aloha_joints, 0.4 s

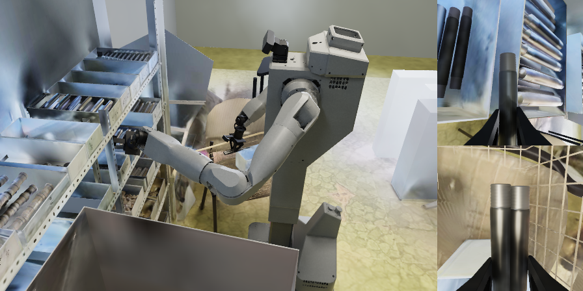R joints 18 -68 31 99 -39 -34 7, 319 -436 169, 22 10 -97, 59 -81 5, 33. L joints 50 54 -49 -90 136 32 -35, 742 230 604, 61 -51 -61, 10 -71 70, 16. Camera 140 1575 1577, 11 -82 -56, -99 -14 0
[0.881, 0.938, -0.858, -1.579, 2.366, 0.550, -0.612, 0.18, 0.308, -1.191, 0.543, 1.725, -0.685, -0.600, 0.123, 0.36]

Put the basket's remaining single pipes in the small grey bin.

[0.735, 1.010, -0.748, -1.750, 2.386, 0.572, -0.645, 0.10, 0.475, -1.297, 0.508, 1.770, -0.770, -0.456, 0.063, 0.30]
